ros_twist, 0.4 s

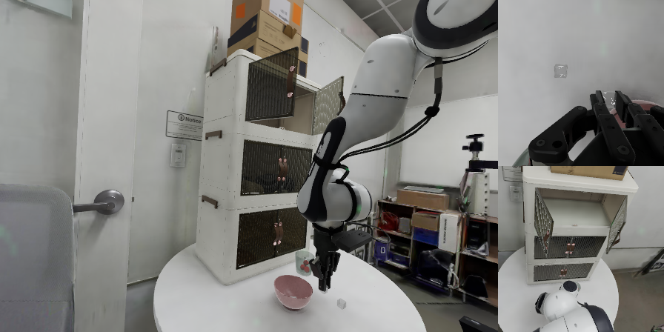R 490 15 84, -3 -1 -100, -4 100 -1, 21. Camera 148 564 442, 82 -57 -2, -57 -82 7

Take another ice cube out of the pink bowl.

twist: {linear: {x: -0.019, y: -0.015, z: -0.075}, angular: {x: 0.01, y: -0.01, z: -0.06}}
gripper: {position: 0.000}
